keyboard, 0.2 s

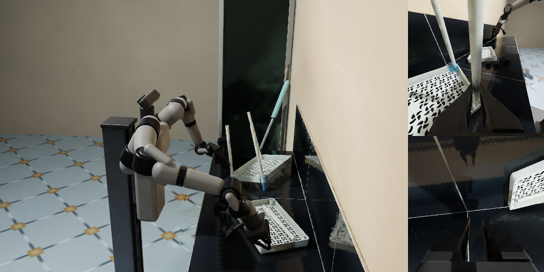R 213 801 1141, 52 85 1, 16 -11 98, 25. L 133 831 1871, 38 7 -92, -92 11 -37, 14. Base. Camera 925, 0 34 94, 100 0 0

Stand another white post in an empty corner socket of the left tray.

R> x1 L> a2 f5 w4 k3 l1 x14
